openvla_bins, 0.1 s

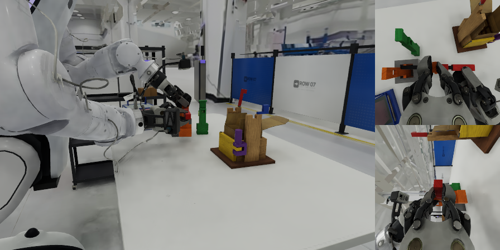R -9 -31 781, 87 -13 48, 0 96 27, 18. L -4 -73 852, 76 63 17, 9 15 -98, 8. Camera 267, 0 -97 -24

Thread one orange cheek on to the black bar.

127 128 129 128 127 128 0 128 128 127 128 128 128 51
